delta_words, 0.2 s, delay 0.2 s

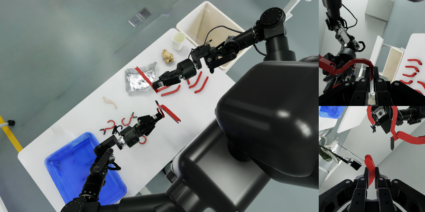R -16 716 277, -88 0 -48, 29 -80 -52, 13. L -2 782 170, 81 8 59, 11 95 -28, 8. Camera 1121, 0 96 26, 100 0 0

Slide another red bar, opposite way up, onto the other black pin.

R left 7 up 33 near 20 tipnear 15 cw 4 tipleft 3 close 13 L right 0 tipaway 0 close 8
